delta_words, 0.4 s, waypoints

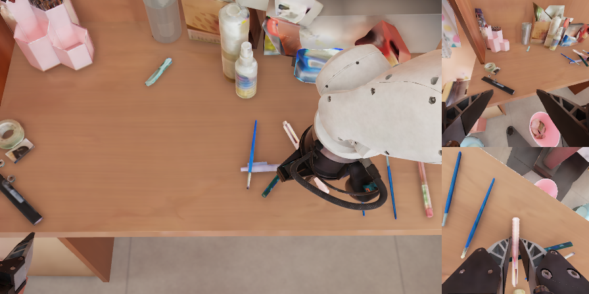R 109 684 330, -8 98 16, -89 0 -46, 11. L -304 604 202, 21 59 78, 96 1 -27, 80. Camera 703, -3 88 47, 100 4 0

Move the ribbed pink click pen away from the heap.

R left 1 up 30 away 3 tipnear 9 tipright 5 close 5
